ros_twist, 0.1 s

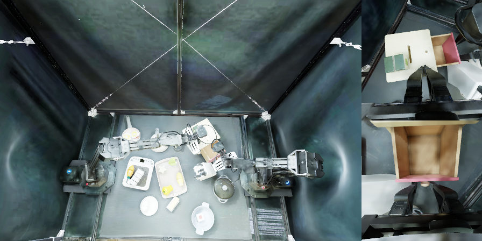R 94 -237 53, 31 21 -93, 52 -85 -2, 34. L 190 -120 123, 27 -57 -78, -91 -42 0, 0. Camera -219 -10 1237, 44 0 -90, 2 -100 1

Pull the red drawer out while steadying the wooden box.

right_twist: {linear: {x: -0.021, y: -0.014, z: 0.061}, angular: {x: 0.00, y: 0.00, z: 0.00}}
right_gripper: {position: 0.036}
left_twist: {linear: {x: -0.002, y: 0.017, z: 0.066}, angular: {x: -0.07, y: 0.00, z: 0.01}}
left_gripper: {position: 0.000}
